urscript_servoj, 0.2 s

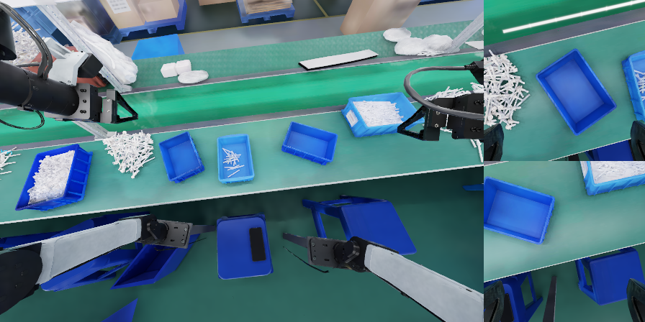R joints -12 77 99 -85 -3 -12, 270 -361 312, 46 -4 -89, -1 -100 4, 97. L joints 12 77 98 -85 7 11, 274 347 310, 46 -3 -89, -2 -100 2, 98. Camera 57 -7 562, 41 9 -91, 10 -99 -5
servoj([-0.2171, 1.3444, 1.7245, -1.4816, -0.0593, -0.2077]) # right
rq_move(3) # right
servoj([0.2082, 1.3438, 1.7175, -1.4787, 0.1242, 0.1946]) # left
rq_move(2) # left

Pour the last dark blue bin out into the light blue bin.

servoj([-0.2173, 1.3535, 1.7241, -1.4716, -0.0846, -0.1976]) # right
rq_move(0) # right
rq_move(0) # left
